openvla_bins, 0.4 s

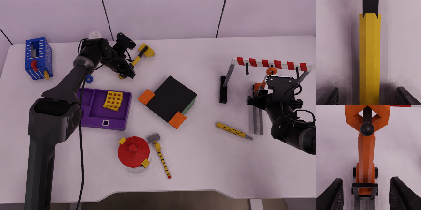R 331 -43 822, 12 -47 87, 99 10 -9, 35. L -113 -129 998, 30 15 94, 73 60 -33, 43. Camera 850, -3 -44 -90

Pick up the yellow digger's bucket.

128 128 128 128 128 128 92 128 128 128 127 128 129 0
